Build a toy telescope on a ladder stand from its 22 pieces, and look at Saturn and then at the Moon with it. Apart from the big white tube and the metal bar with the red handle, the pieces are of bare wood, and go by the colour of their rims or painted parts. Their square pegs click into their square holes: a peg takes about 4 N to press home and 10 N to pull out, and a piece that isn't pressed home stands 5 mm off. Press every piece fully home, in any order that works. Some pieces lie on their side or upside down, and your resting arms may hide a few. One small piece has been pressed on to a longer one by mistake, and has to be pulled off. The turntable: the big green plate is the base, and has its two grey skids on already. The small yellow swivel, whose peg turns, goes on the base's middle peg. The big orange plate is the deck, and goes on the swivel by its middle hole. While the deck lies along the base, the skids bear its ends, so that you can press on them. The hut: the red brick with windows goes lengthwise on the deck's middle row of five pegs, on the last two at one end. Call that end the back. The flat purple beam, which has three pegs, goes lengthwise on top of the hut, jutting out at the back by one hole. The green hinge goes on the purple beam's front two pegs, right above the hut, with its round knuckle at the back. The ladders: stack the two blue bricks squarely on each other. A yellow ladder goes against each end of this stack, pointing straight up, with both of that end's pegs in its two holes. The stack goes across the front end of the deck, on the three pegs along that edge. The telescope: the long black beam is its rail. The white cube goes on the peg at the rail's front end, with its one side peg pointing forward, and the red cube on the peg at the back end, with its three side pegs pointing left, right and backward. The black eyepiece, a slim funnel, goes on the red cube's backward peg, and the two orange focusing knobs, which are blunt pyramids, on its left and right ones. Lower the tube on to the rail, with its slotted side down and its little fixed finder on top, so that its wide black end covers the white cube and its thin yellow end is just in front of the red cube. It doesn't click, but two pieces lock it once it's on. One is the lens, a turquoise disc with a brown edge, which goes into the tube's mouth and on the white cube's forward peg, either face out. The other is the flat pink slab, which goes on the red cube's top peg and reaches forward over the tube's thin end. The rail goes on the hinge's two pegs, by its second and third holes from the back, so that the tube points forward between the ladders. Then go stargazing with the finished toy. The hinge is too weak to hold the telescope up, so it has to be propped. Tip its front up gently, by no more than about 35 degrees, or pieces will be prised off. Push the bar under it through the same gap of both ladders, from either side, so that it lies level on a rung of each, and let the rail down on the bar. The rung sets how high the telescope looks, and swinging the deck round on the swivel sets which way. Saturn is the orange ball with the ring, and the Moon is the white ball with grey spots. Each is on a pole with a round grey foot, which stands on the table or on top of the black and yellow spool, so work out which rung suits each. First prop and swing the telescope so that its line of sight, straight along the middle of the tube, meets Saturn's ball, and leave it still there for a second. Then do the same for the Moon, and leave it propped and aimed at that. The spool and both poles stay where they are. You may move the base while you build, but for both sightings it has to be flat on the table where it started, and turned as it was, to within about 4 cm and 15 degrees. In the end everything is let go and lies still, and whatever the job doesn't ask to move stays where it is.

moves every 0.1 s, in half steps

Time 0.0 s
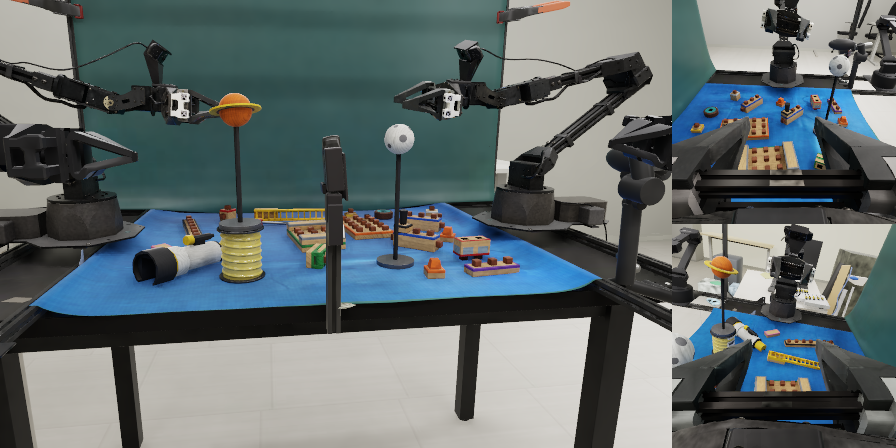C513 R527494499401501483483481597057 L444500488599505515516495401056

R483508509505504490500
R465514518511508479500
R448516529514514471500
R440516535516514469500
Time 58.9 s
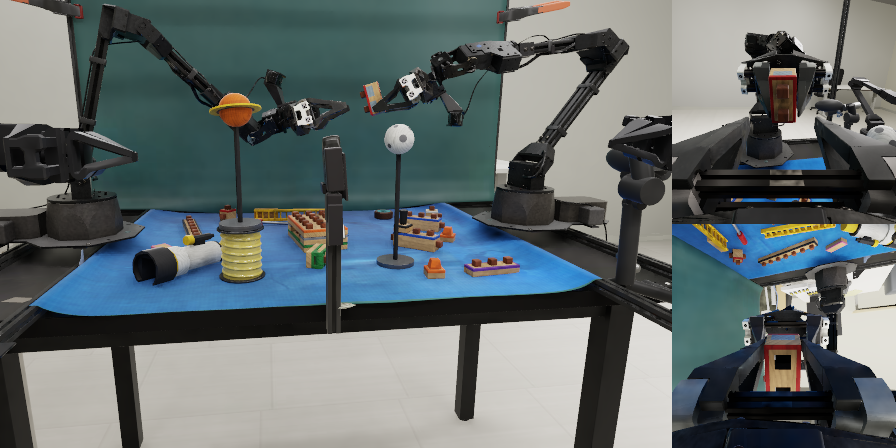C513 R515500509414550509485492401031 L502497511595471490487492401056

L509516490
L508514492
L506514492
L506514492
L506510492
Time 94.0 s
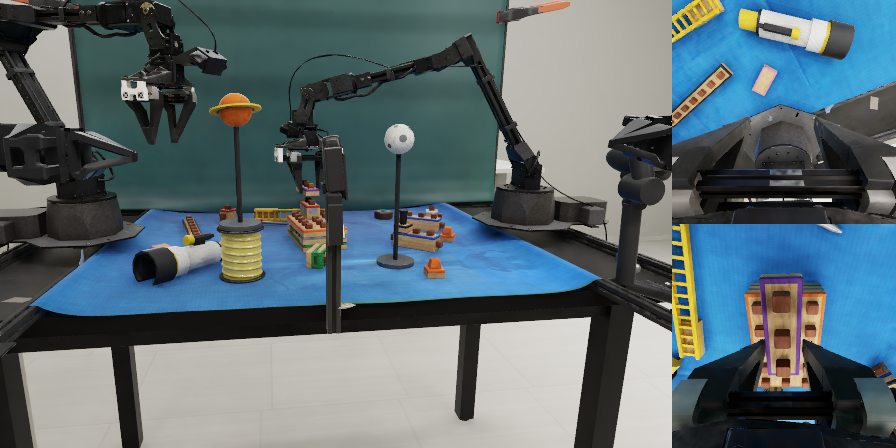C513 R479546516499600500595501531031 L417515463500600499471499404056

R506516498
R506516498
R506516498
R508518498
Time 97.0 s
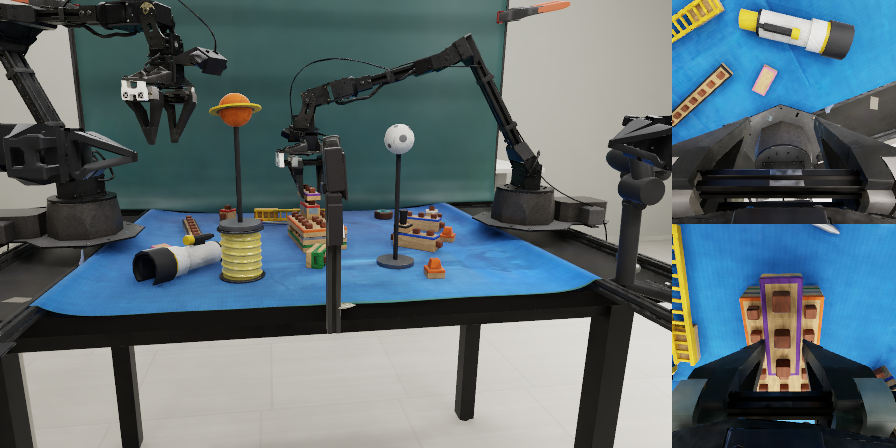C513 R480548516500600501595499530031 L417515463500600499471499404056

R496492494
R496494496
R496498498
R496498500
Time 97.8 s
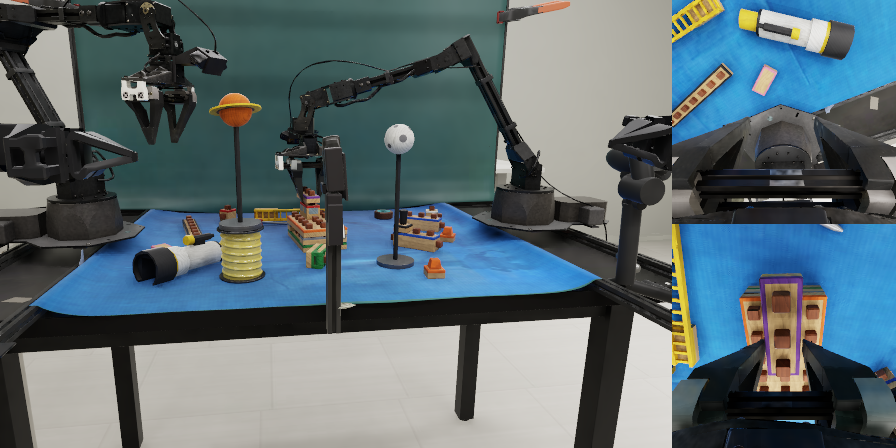C513 R480550516500600501595499530031 L417515463500600499471499404056

hold
hold
R500496500
R500496500
R500496500
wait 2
R500496500
hold
R500496498
hold
R500502500
R500508498
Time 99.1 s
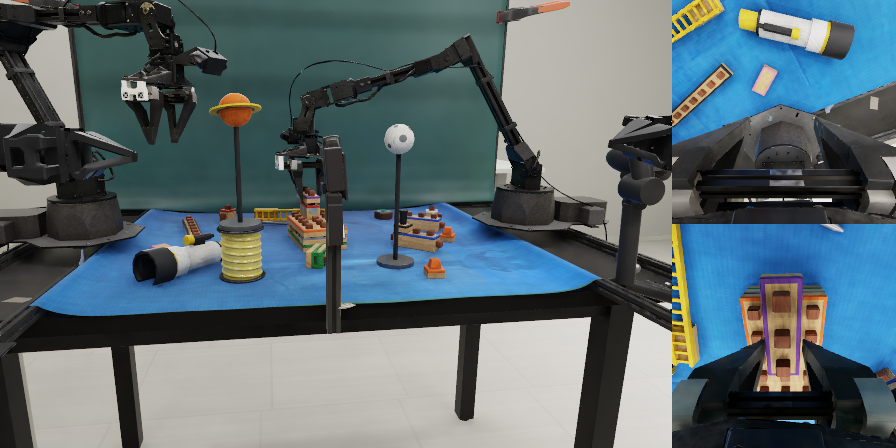C513 R480550516500600501595500530031 L417515463500600499471499404056

R500512498
R502516498
R500520498
R500522498
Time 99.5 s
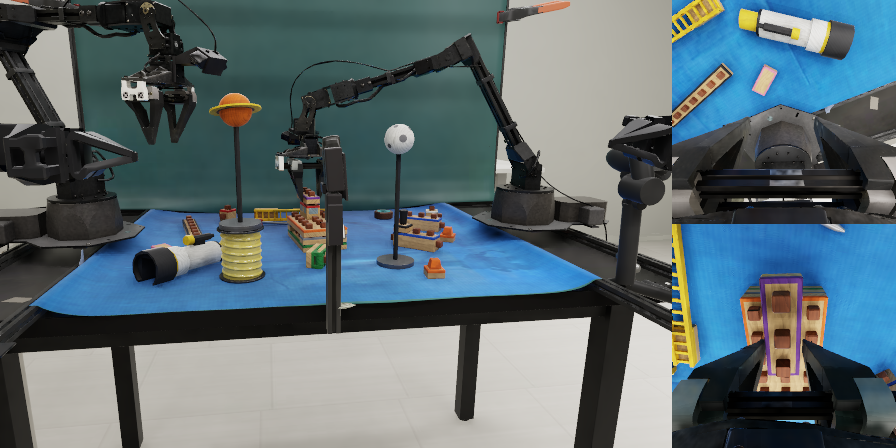C513 R480550516499600501595501530031 L417515463500600499471499404056

R502522498
R502518500
R500516500
R502518500
R500516500
R500516500
R500508500
R500498500
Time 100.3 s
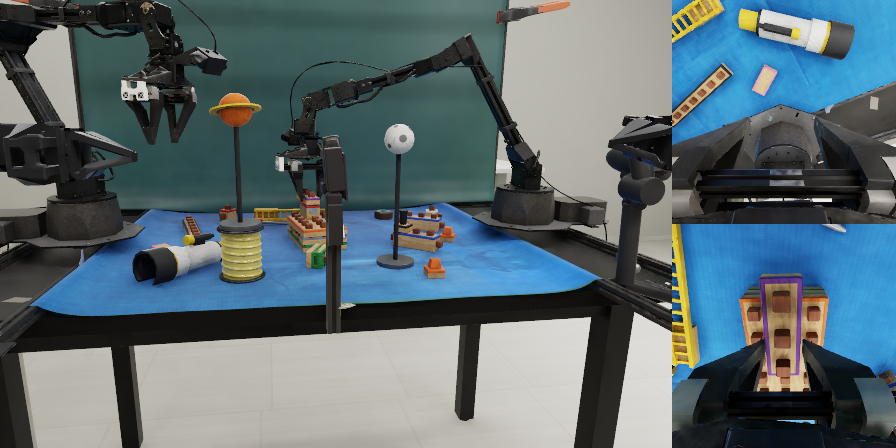C513 R480550516499600501595501530031 L417515463500600499471499404056

hold
hold
R500504500
hold
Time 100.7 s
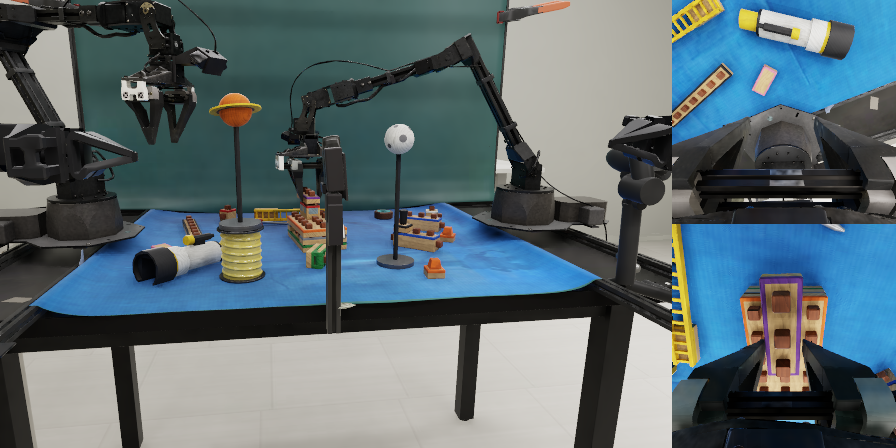C513 R480550516499600501595501530031 L417515463500600499471499404056

R500506500
R500506500
R500506500
R500504500
R500504500
R500504500
R500504500
hold
R500506500
R500510500
R502516500
R500516500
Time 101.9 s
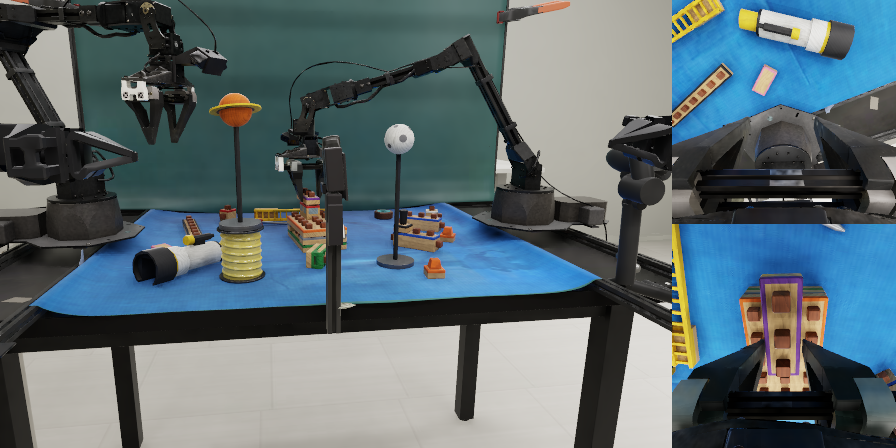C513 R480551516500600501595500530031 L417515463500600499471499404056

R500518500
R502520502
R502520500496500498490
R502516500490500497490
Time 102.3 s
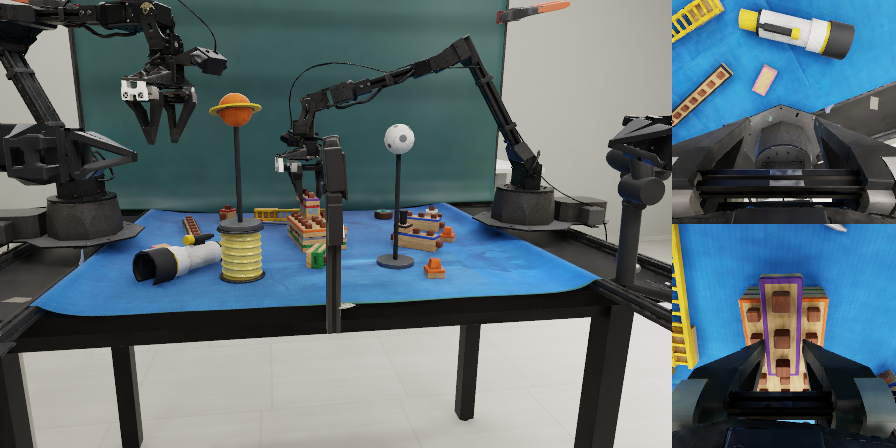C513 R479551516500600500595501530031 L417515463500600499471499404056

R502516500492500498490
R502516498
R502516500508502500490
R502514502518502503490
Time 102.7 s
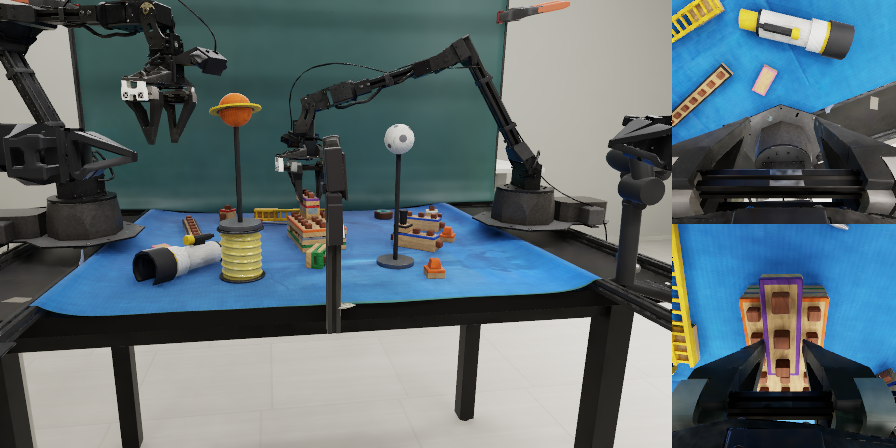C513 R479551516499600500595501530031 L417515463500600499471499404056

R502516500514500503490
R500516500508500502490
R500516502498500498490
R502516500492500496490
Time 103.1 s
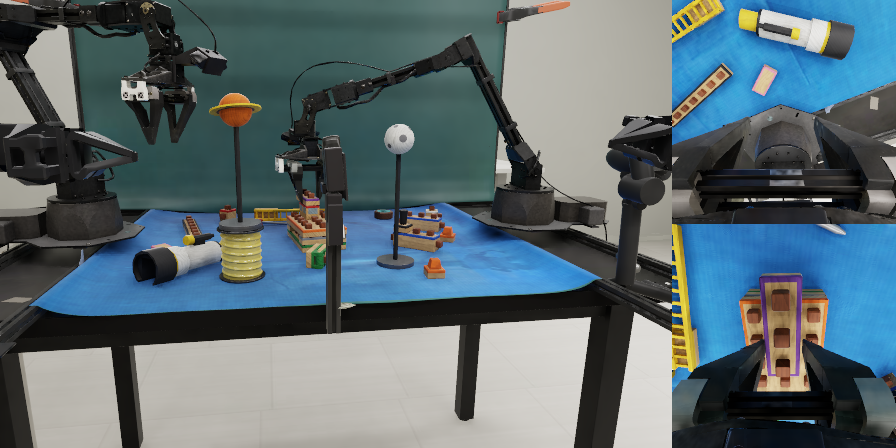C513 R479551516498600503595501530031 L417515463500600499471499404056

R502506500492500496490
R502496500
hold
hold
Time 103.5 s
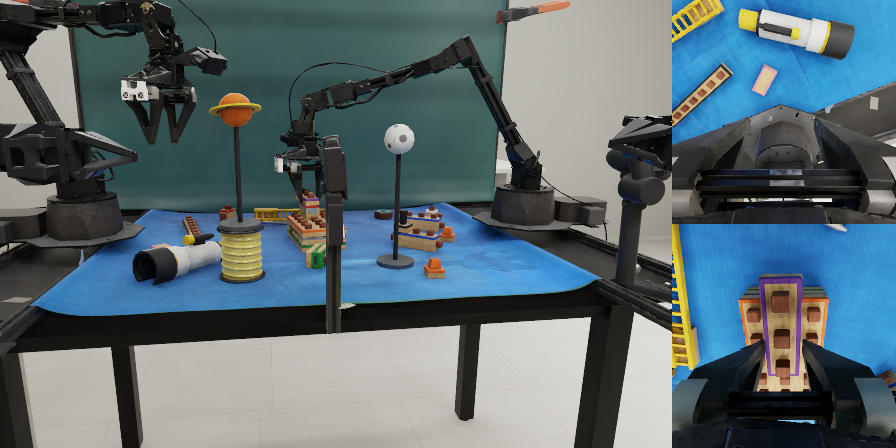C513 R479551515500600501595500530031 L417515463500600499471499404056

hold
hold
hold
R502498500500500500514
R502498502500500500513
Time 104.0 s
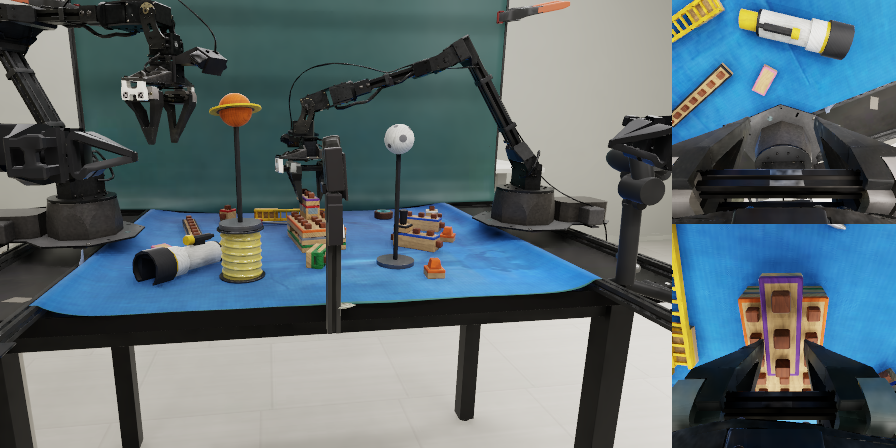C513 R480551515500600500596500530037 L417515463500600499471499404056

R500498502502500502509
R498496504
R500496502
R498494502
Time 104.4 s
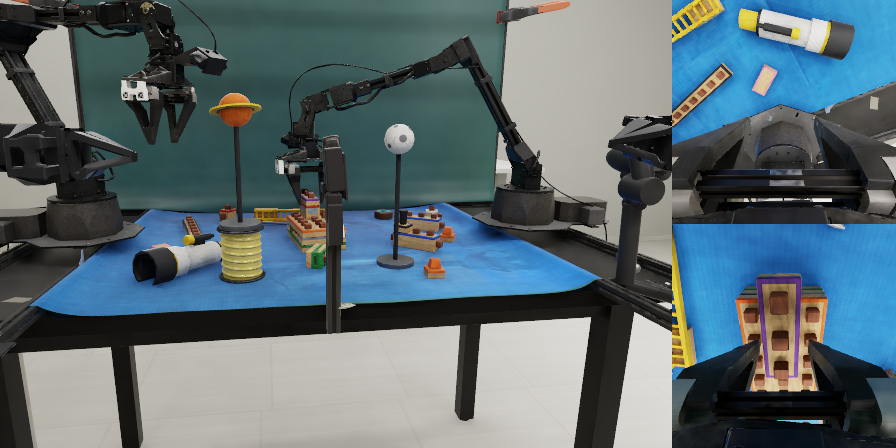C513 R480552515501600501595499530042 L417515463500600499471499404056

R498474500
R498456502
R497434482496506504514
R494418466494510506514
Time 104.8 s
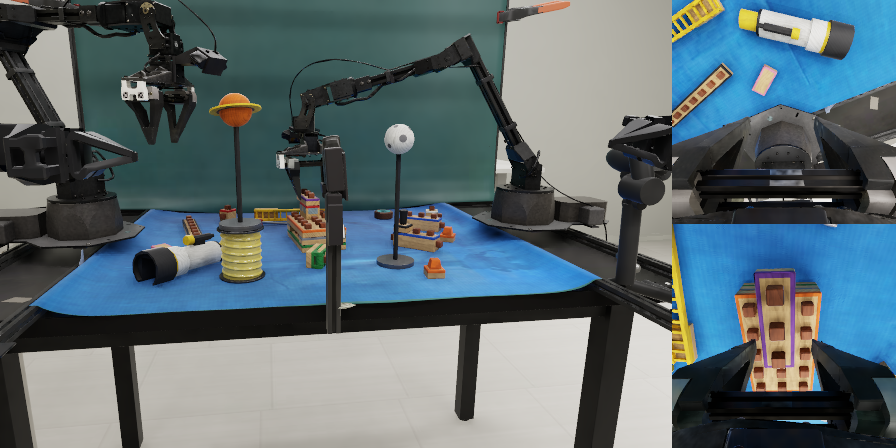C513 R481547515502600500596498528052 L417515463500600499471499404056

R497434440490516507508
R500456420488522507500
R502470422488520507500
R508486422488520505500
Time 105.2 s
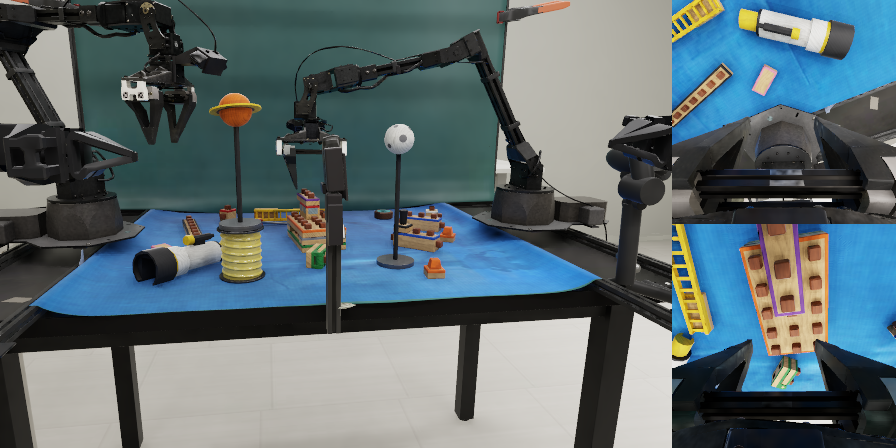C513 R481541502499600493599502515056 L417515463500600499471499404056

R510494420486524505500
R510498428486522503500
R514506429486522501500
R518514427486524501500
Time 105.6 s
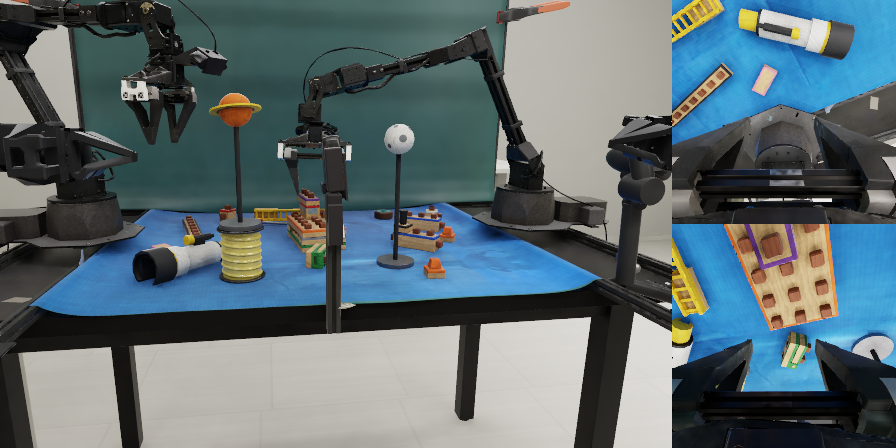C513 R483544490497599486600503500056 L417515463500600499471499404056

R518514435488522501500
R520520435488520499500
R519522441488522499500
R517522449490520499500
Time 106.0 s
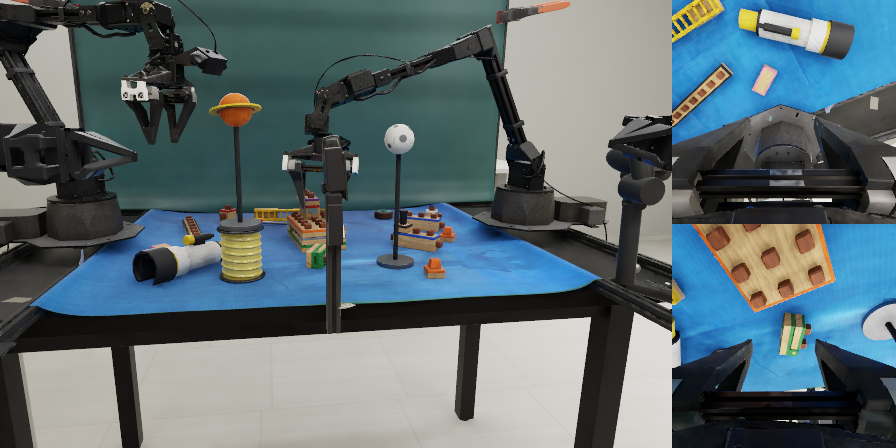C513 R487549479496598480599501487056 L417515463500600499471499404056

R514514459492514500500
R510514468492512500500
R509514474494510500500
R507514480496508500500
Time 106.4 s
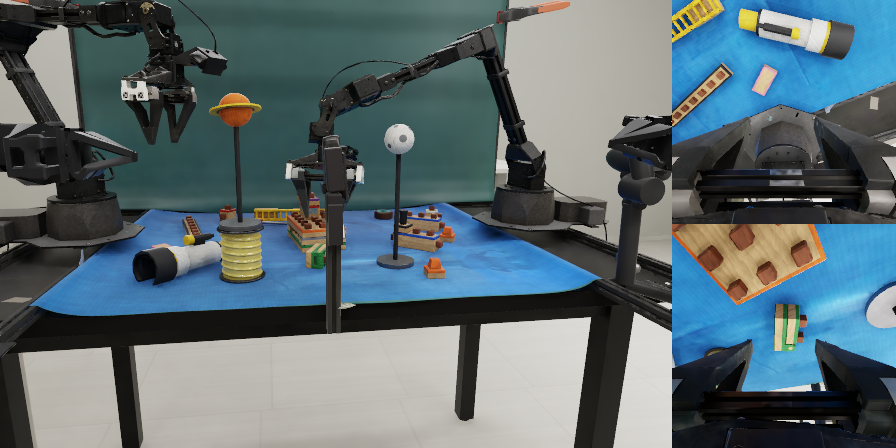C513 R488552474495597477598500480056 L417515463500600499471499404056

R507512482496506500500
R507512484496506498500
R505514486
R505514486498506498500
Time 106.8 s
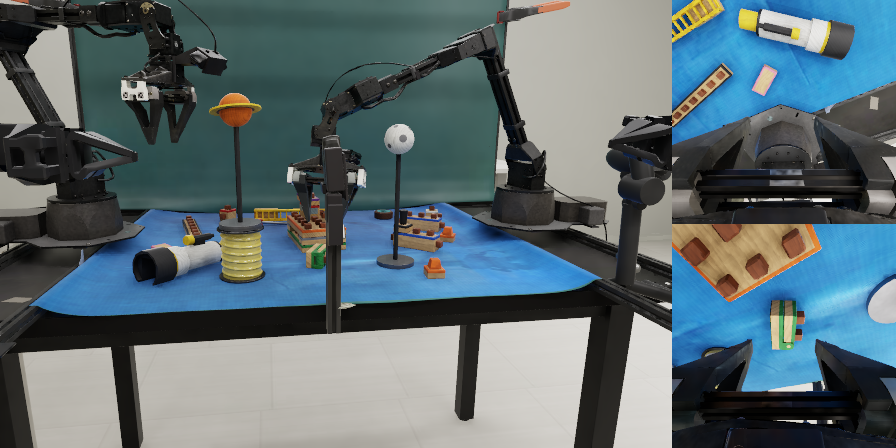C513 R489553472494597476597500478056 L417515463500600499471499404056

R507518486
R507516490
R504514492
R504512496
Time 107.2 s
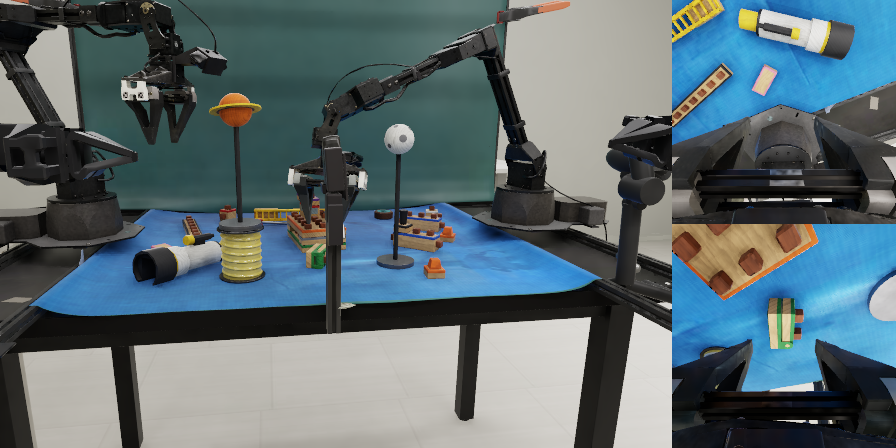C513 R489554470494597475597500477056 L417515463500600499471499404056

R504510498
R504510498
R504510498
R504508498
R502504498
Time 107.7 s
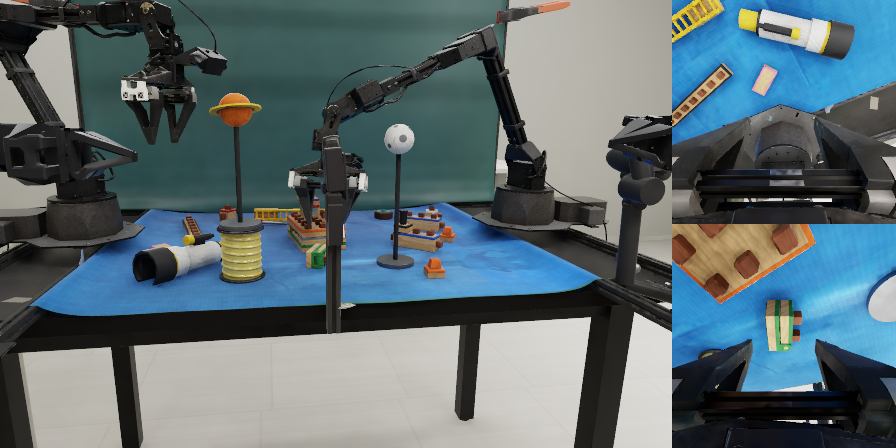C513 R490555470495597475597499476056 L417515463500600499471499404056

R502504498
hold
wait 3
R498520494498502500500
R499538490
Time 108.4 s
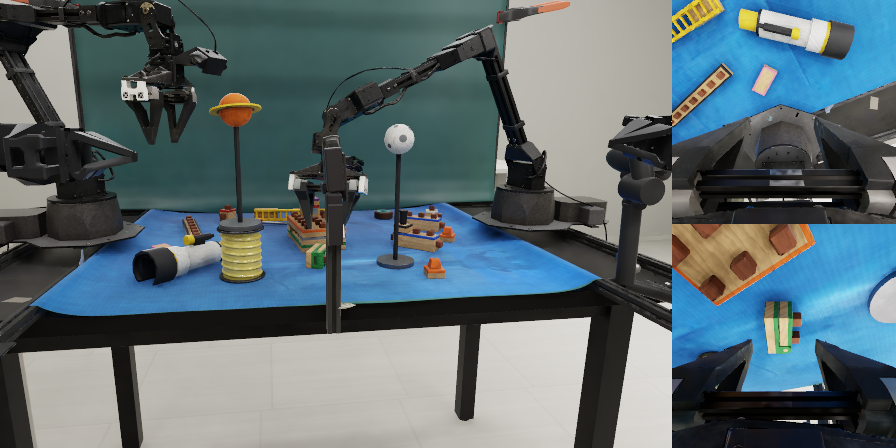C513 R490557470495597475597499475056 L417515463500600499471499404056

R496538492
R496532492
R498530494
R498526494
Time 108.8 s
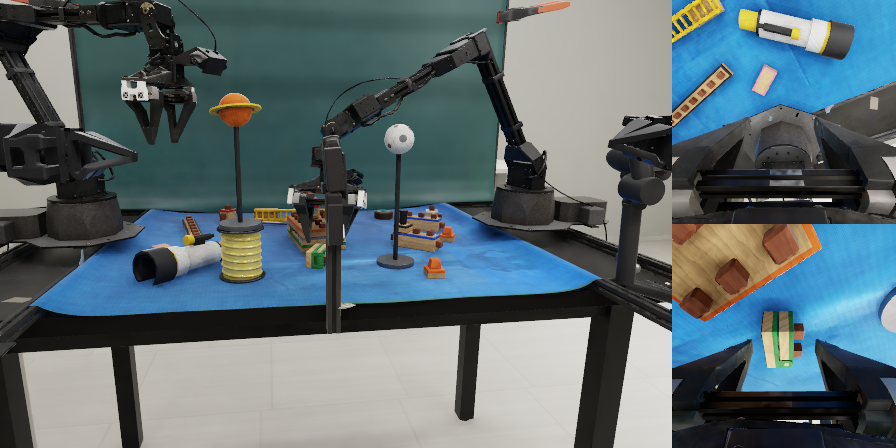C513 R489564468495597475597498474056 L417515463500600499471499404056

R498518494
R498514494
R498512496
R498514496
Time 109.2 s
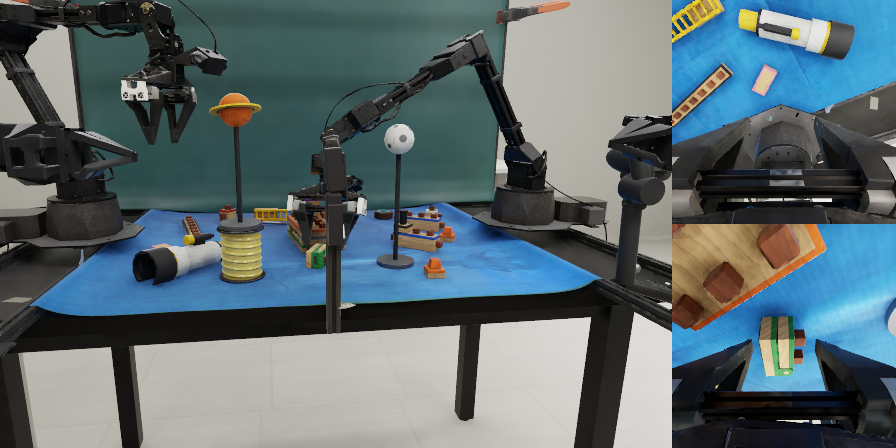C513 R489567467495597475597498474056 L417515463500600499471499404056

R498516496
R500516496
R500510498
hold
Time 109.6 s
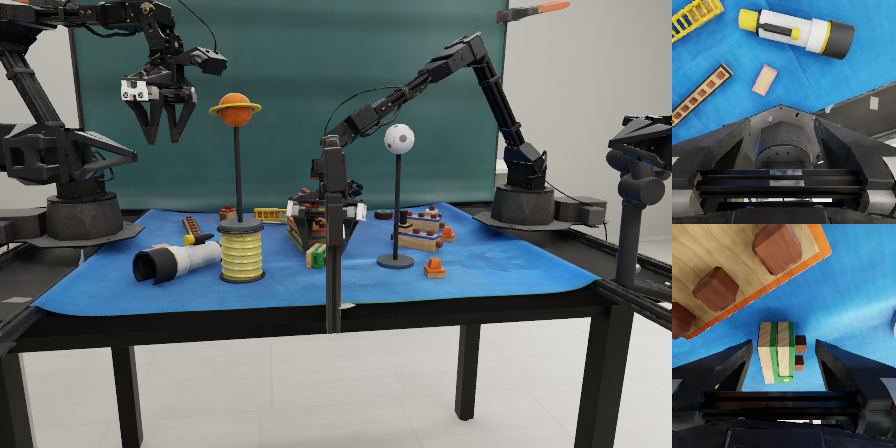C513 R489569467495597475597498474056 L417515463500600499471499404056

hold
hold
hold
hold
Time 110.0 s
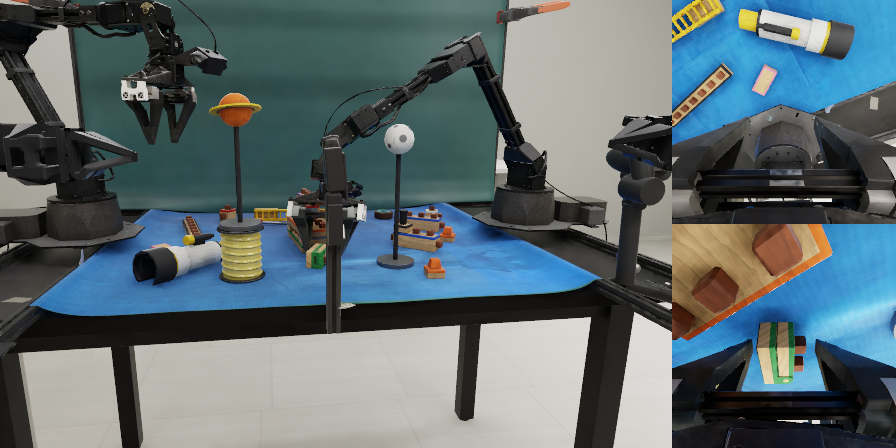C513 R489569467495597475597498475056 L417515463500600499471499404056

R500500500500500500476
R500500500500500500476
R500500500500500500486
R500500500500500500490
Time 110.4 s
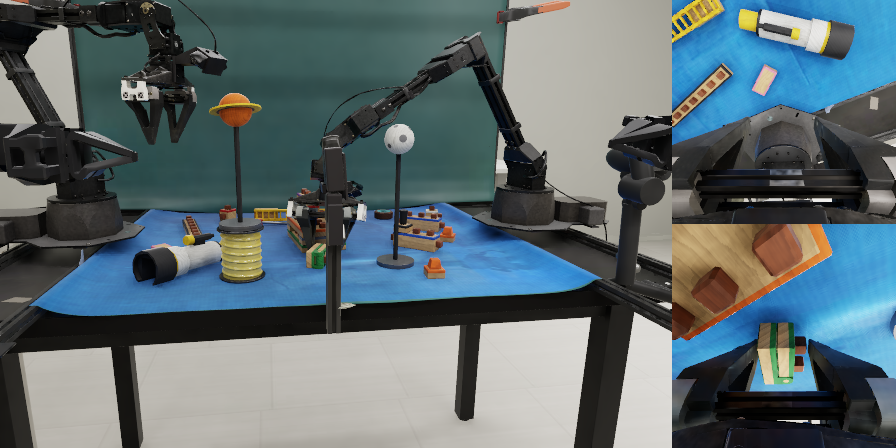C513 R489569467495597475597498475042 L417515463500600499471499404056

R500500500500500500490
R500500500500500500490
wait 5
R500480500 L514486509504502496500
R500460500 L531470516511504491500
R492432508496508502490 L551460527519506485500
R481408513492514504490 L560458533523510483500
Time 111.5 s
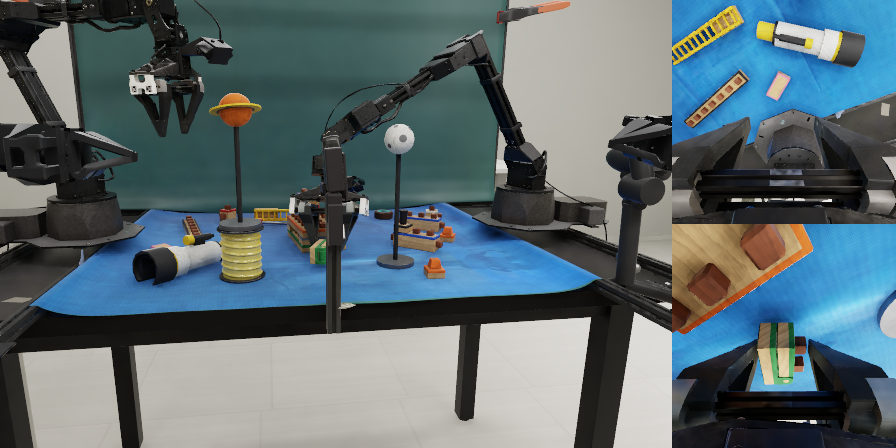C513 R491565467498597474596495474042 L423511467505600506469507405056

R477410517492516506490 L552464529521508485500
R472410530490522507490 L554464529521508485500
R470410536486528507490 L562462532525510481500
R468412536486528507490 L559464527523510483500
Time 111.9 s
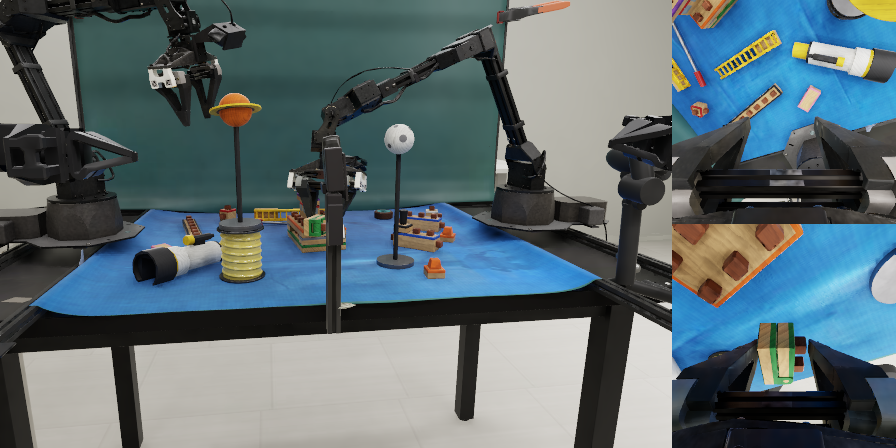C513 R488553470494595469593494463042 L432505472515597519466523409056

R472412540486528507490 L558464529523510483500
R474408541484530507490 L562460532525510481500
R476414537484526507490 L556464529523508483500
R478406543482530507490 L564458530527510481500
